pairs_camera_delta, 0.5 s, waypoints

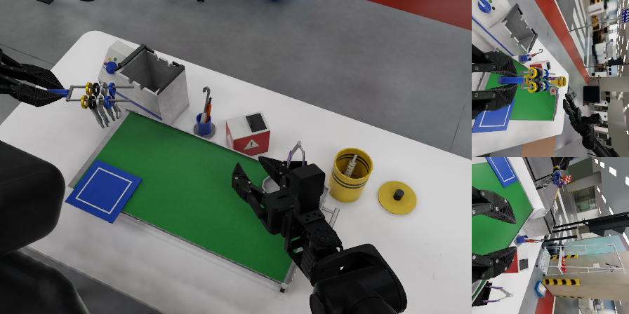R 27 13 962, -43 -57 71, 90 -24 35, 45. L -356 -128 985, 90 29 32, -8 84 -54, 14. Camera 1007, 0 -55 -83

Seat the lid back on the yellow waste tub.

R: position x=+198 y=+5 z=-9 rotation rx=-15.1 ry=+21.2 rz=+23.3 grip=+1 | L: position x=+31 y=-39 z=+7 rotation rx=-0.5 ry=-13.4 rz=-18.9 grip=-14
